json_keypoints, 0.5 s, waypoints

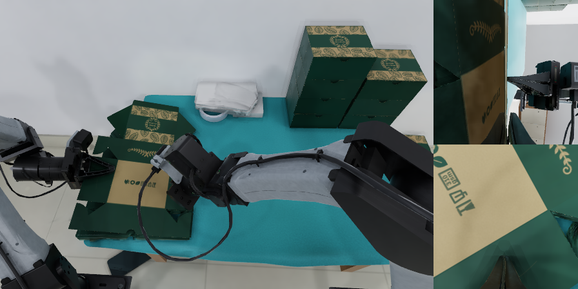R 244 133 33, 29 55 -78, 88 -47 -1, 0. L 267 301 59, 15 -96 -24, 1 -24 97, 5. Camera -22 6 623, 55 5 -83, 5 -100 -3
{"right": {"points": [209.2, 66.8, 126.7, 235.1, 137.6, 32.8, 252.7, 128.2, 32.7]}, "left": {"points": [248.4, 416.2, 87.8, 266.8, 298.2, 70.7, 266.5, 304.3, 46.5]}}

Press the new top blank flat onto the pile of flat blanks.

{"right": {"points": [209.1, 66.6, 126.4, 234.9, 137.3, 32.5, 252.5, 127.9, 32.3]}, "left": {"points": [245.4, 420.5, 84.3, 266.3, 302.6, 68.6, 265.8, 309.3, 41.7]}}
